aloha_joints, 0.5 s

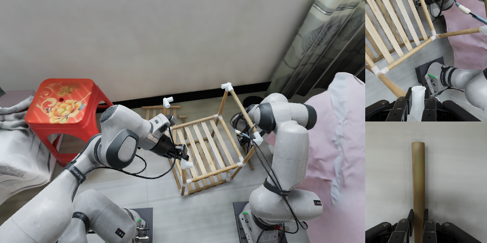R joints -5 48 -1 -124 40 165 -55, 478 -399 15, -3 15 -99, 15 -98 -16, 18. L joints -38 -57 2 -157 -36 113 -12, 187 31 570, -12 -61 -78, -20 -76 63, 22. Camera -110 50 1338, 52 -3 -86, -6 -100 -1
[-0.660, -0.991, 0.032, -2.740, -0.637, 1.981, -0.217, 0.24, -0.085, 0.833, -0.023, -2.158, 0.697, 2.886, -0.956, 0.20]

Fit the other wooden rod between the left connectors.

[-0.631, -1.053, -0.011, -2.779, -0.651, 2.014, -0.315, 0.00, -0.055, 0.704, -0.067, -2.240, 0.666, 2.831, -0.924, 0.00]
